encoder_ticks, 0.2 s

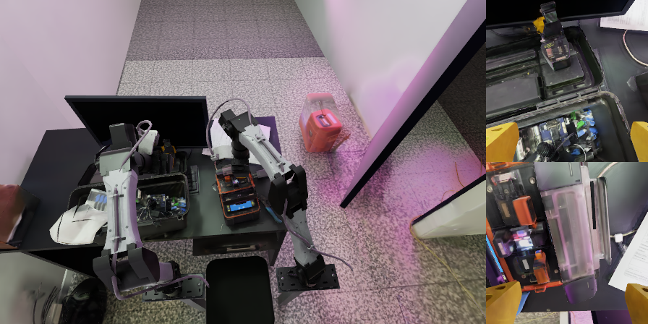R joints 29 127 130 -88 -1 -62, 386 -17 156, 6 5 -100, 100 2 6, 73. L joints 10 80 88 -65 11 15, 338 262 270, 56 -8 -83, -14 -99 0, 79. Camera -151 -8 973, 56 -2 -83, -6 -100 -1
2375,3498,3523,1044,2040,1338,73,2165,2961,3054,1303,2171,2223,79

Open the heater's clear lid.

2377,3500,3524,1021,2007,1230,74,2165,2961,3054,1303,2171,2223,80
